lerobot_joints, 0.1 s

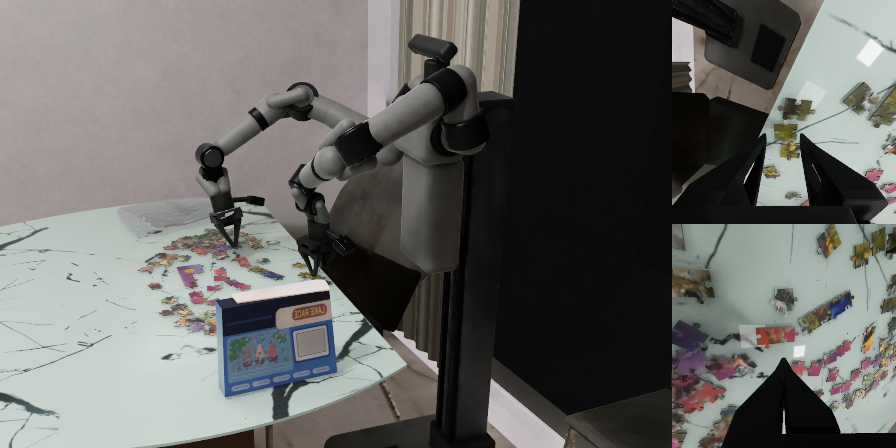R joints 59 158 53 -81 -41 -67 14, 418 -274 57, -16 29 -94, -2 95 30, 0. L joints -71 3 -97 -93 -68 -53 -39, 243 -94 25, -1 -1 -100, 90 43 -1, 41. Camera 857 1623 814, -34 -88 -34, -93 36 0
{"right_j1.pos": 59.3, "right_j2.pos": 157.7, "right_j3.pos": 53.1, "right_j4.pos": -80.5, "right_j5.pos": -40.6, "right_j6.pos": -67.3, "right_j7.pos": 13.6, "right_grip.pos": 0, "left_j1.pos": -70.6, "left_j2.pos": 3.4, "left_j3.pos": -96.7, "left_j4.pos": -92.5, "left_j5.pos": -68.1, "left_j6.pos": -53.1, "left_j7.pos": -38.7, "left_grip.pos": 46}

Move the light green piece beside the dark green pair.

{"right_j1.pos": 59.3, "right_j2.pos": 157.7, "right_j3.pos": 53.1, "right_j4.pos": -80.5, "right_j5.pos": -40.6, "right_j6.pos": -67.3, "right_j7.pos": 13.6, "right_grip.pos": 0, "left_j1.pos": -70.6, "left_j2.pos": 3.4, "left_j3.pos": -96.9, "left_j4.pos": -92.7, "left_j5.pos": -68.5, "left_j6.pos": -52.7, "left_j7.pos": -39.3, "left_grip.pos": 47}
